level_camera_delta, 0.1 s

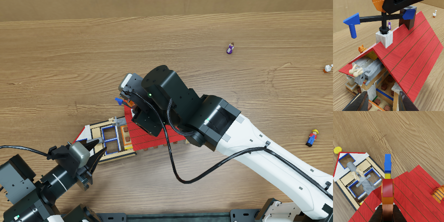R -68 629 235, -61 72 33, 48 0 88, 8. L -159 661 145, 65 28 71, 74 0 -67, 25. Camera 906, 0 94 34, 100 0 0

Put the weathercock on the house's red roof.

R500506501500500500492 L500500500500500500501
